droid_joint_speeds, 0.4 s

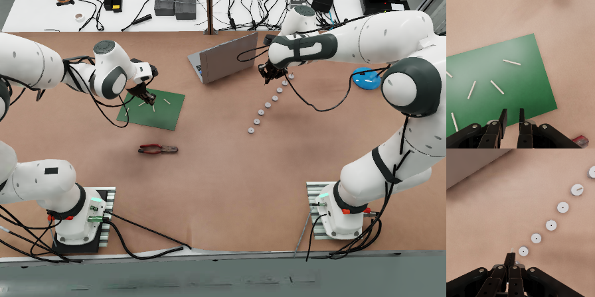R joints 11 7 16 -128 10 139 20, 495 -253 181, 1 16 -99, -1 -99 -16, 3. L joints 9 3 -38 -145 -8 155 7, 427 267 128, 9 -17 -98, -51 -86 10, 21. Camera -222 -25 1076, 40 -3 -91, -3 -100 2

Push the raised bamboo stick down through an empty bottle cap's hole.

[-0.01, 0.21, -0.20, 0.11, -0.27, 0.03, -0.01, 1.00, 0.03, 0.16, 0.30, 0.02, 0.45, -0.16, -0.58, 0.77]
